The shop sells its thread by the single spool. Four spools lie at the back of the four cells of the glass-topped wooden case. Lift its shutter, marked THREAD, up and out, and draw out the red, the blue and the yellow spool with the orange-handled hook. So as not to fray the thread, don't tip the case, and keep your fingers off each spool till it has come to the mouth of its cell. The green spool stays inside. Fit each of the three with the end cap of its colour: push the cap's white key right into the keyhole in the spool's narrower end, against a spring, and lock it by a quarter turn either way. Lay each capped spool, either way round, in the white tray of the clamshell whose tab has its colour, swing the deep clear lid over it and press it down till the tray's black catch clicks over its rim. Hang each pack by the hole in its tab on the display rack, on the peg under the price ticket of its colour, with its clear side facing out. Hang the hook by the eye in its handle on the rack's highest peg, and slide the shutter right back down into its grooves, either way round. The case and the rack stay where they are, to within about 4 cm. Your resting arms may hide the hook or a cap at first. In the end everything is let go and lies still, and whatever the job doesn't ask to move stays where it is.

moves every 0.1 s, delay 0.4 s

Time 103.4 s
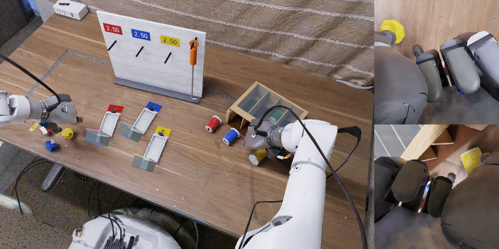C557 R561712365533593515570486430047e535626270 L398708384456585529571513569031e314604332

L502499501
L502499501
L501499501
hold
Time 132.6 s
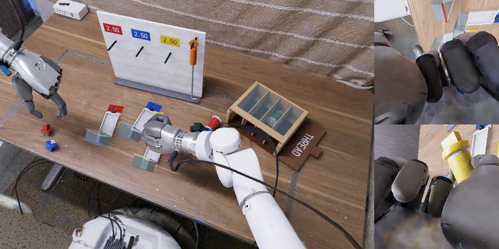C557 R478691371487566574598520499029e539626253 L406664363488596474597517519032e317593337

R503513498489503498490 L474526504504504500500
R501512500489504498490 L477526508504504499500
R498512501489504498490 L480527512504503499500
R496512501489503498490 L481527513503503500500
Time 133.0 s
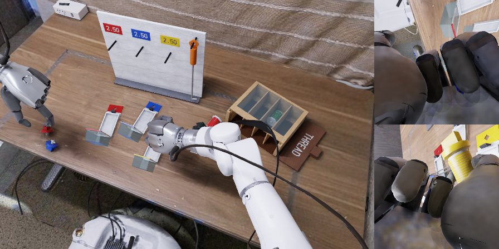C557 R481697369493578562598516490029e539625257 L395673362487597481598516513032e313596333

R493512502489503498490 L484526515502503500500
R490512504489504498490 L487526519503503500500
R488512504489504499490 L489526520503503500500
R485512505488503499490 L492526521502502499500
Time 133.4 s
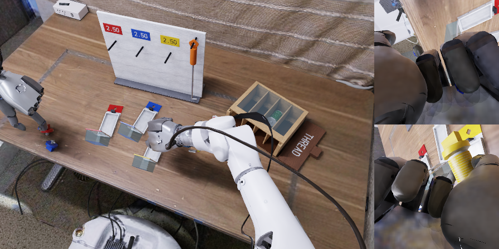C557 R482702368499587549598511483029e537626263 L386684366486598489599515508032e313599333

R482513506488503498490 L494525522502502499500
R481511507490503498490 L495523521
R486506505494501499490 L498514513501501500500e513500510
R494502503 L498512511e511497509
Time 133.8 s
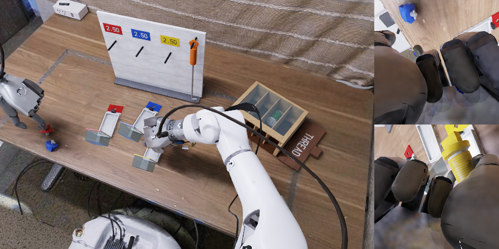C557 R479708368503594533597505475029e533628273 L380694374486599495599514504032e317603336

R499501501 L496512512501501501500
R501502499 L496512512
R501502499 L498509509500500500500
R501502499 L498509507500500500500
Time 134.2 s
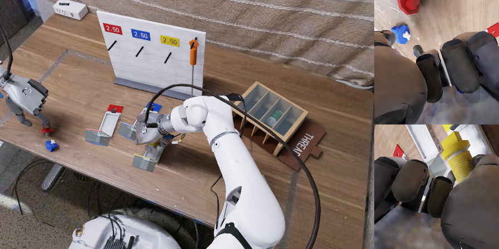C557 R473711370506597522596500472029e527629282 L378701381486599498599514502032e323606340

R501501499 L498509505
L498508504500501500500e508497505
L498507504e507496505
L496506505
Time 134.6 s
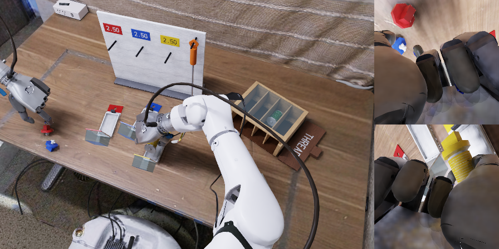C557 R473711370506597522596500472029e526629283 L377705386486599500599514501032e327606343

L497505505
L499503503
L499502500
L499502499
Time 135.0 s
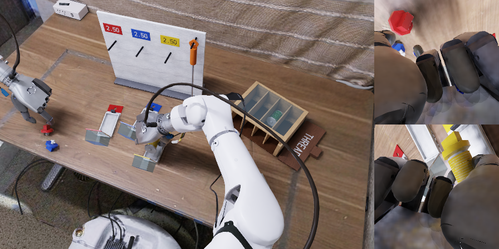C557 R473711370506597521596500472029e526629283 L377708388487599500599513500032e330606345

L499502499
hold
hold
R501507500503502499490
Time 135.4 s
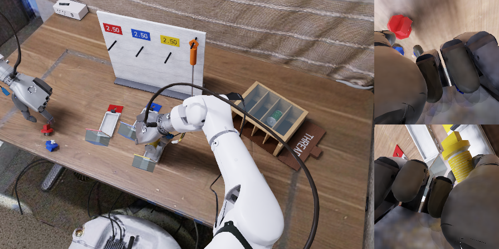C557 R473711370506597521596500472029e527629282 L376708389486599501599514500032e331606346

R503513500505505498490
R502518496503503499490
R500519495
R498515496
R497513495
R497508496499501501514
R498504498499501501512
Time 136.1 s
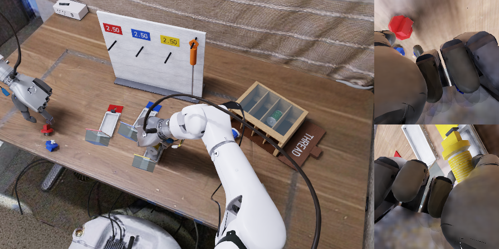C557 R474716371509596526595499469029e527632279 L376709389486599500599514500032e331606346

R499502500500500500510
hold
hold
hold
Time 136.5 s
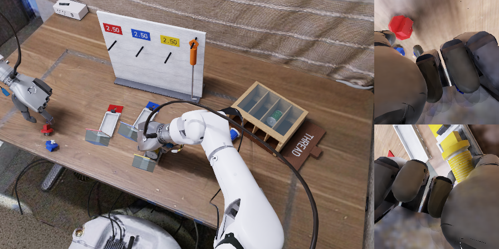C557 R474719369509596526595500468031e527633278 L376709389486599500599514500032e331606346

hold
R500490500
R500479501
R503472505
R505471507
R504482505
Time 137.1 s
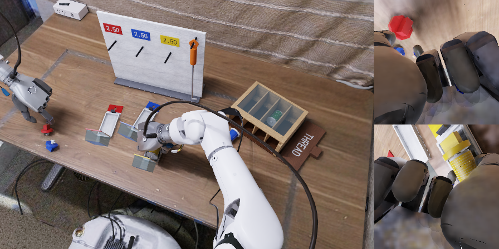C557 R473719369509596525595500469035e527633278 L376709389486599500599514500032e331606346

R503493503
R503499501
R502499500
hold
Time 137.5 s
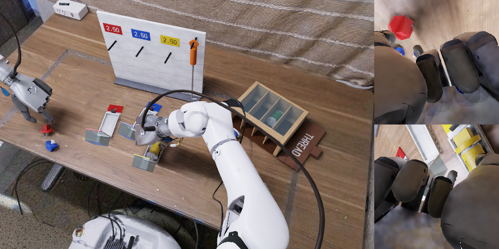C557 R473710370508596525595500469035e528631279 L376709389486599500599514500032e331606346

R502499500
hold
hold
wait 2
R498477495504500499509
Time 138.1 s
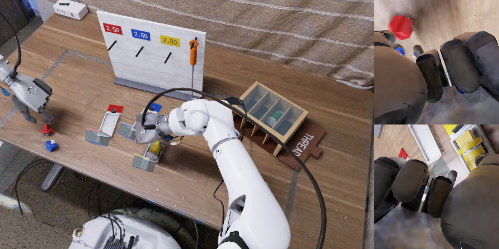C557 R473709370509596526595500469035e529630278 L376709389486599500599514500032e331606346

R496454489509500497509
R496445483514499495516
R497448478515499494513
R495461474516499494519
R495472473518499493515
R493489468518499493510
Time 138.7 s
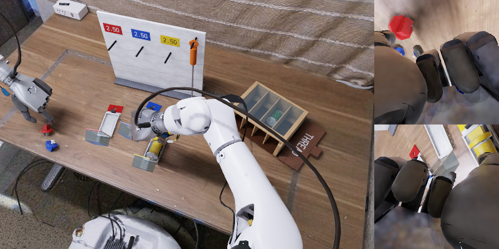C557 R472697368511593534595500468046e533627272 L376709389486599500599514500032e331606346

R492499466517499493505
R490518464515498494500
R490530467513498495500
R491532470506499498500
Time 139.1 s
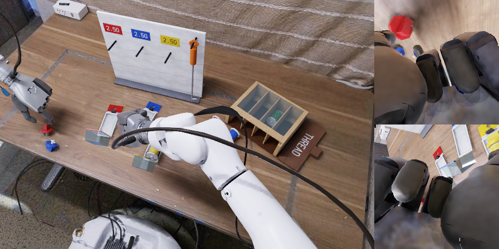C557 R470680361518580557595501469068e540621255 L376709389486599500599514500032e331606346

R492530476502500500500e494510480
R496525486503500499500e493514484
R495524488502500500500
R495521489501500501500
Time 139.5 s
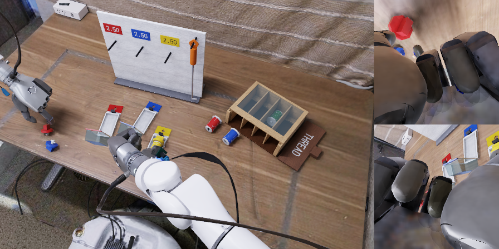C557 R468683352523561576596499471070e542618238 L376709389486599500599514500032e331606346

R497516492501500500500
R498513493
R497511495501500500500
R498510496e494511492
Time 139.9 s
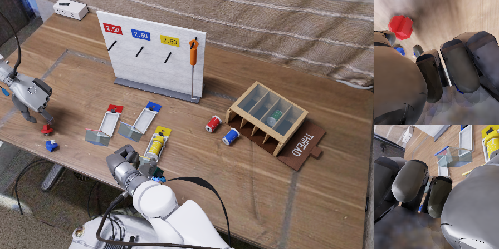C557 R466691347524556579596499471070e540621233 L376709389486599500599514500032e331606346

R498511495501501501500e494511491
R497510495
R497508495
R499504497
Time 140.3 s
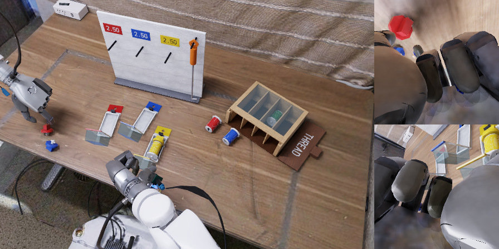C557 R466695346524554581596499472070e539624231 L376709389486599500599514500032e331606346

R500502499
R500502499
R500502499
R500502499
